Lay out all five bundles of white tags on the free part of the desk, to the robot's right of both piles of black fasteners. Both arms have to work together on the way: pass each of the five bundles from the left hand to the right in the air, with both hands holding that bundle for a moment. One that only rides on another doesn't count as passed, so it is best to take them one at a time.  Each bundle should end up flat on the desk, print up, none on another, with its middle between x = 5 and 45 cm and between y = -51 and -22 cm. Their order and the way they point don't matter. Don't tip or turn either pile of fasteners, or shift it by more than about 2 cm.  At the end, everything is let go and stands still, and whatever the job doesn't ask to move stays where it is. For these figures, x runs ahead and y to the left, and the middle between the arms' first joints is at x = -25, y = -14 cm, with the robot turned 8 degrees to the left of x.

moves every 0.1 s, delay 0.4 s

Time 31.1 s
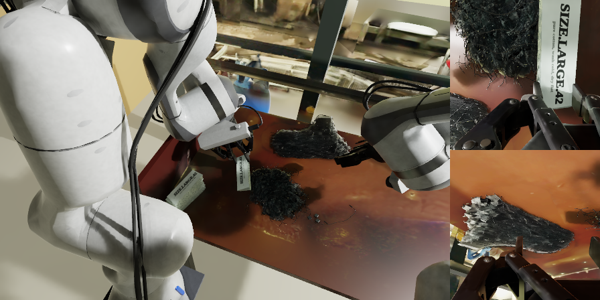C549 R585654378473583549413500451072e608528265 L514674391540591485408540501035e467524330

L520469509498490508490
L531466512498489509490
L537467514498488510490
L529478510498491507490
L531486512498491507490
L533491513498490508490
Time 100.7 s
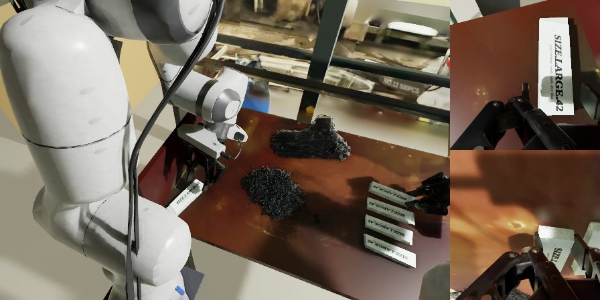C549 R634681357452583527449498414037e638554250 L477677370466584458422500563059e469525332

R502503504502500499515 L500510503
R502503504502501499509 L500508503
R501502503 L500507503
L500507503
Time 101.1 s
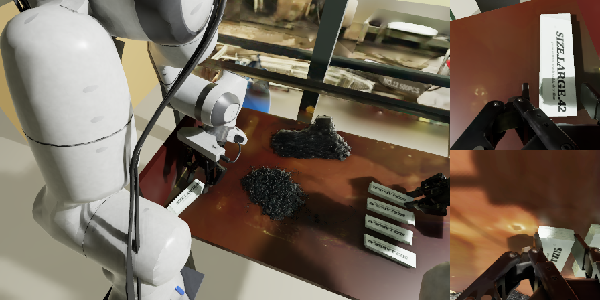C549 R634682357452583527449498414043e639555251 L477679370466585459422500563059e470526333

R502490499 L500506503
R503479498 L500505503
R501472498500501500521 L501503504500500501460
R499467495500503500521 L501501503500500501460
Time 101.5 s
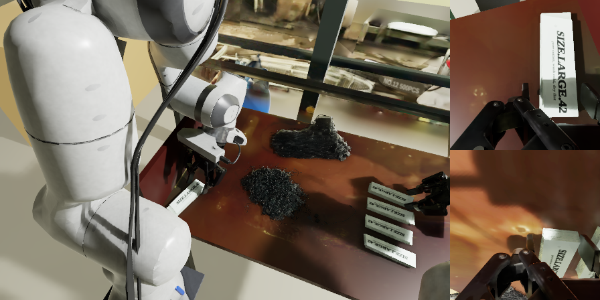C549 R634682358452583528448500414052e639556251 L477680370466585459422500563059e470526334

R488463493498507501518 L500499502500500500460
R475460492497510501509 L500499501500500500460
R473467490496509501500 L500498499500500500462
R466472491495511500500e471465491 L500498499500500500462
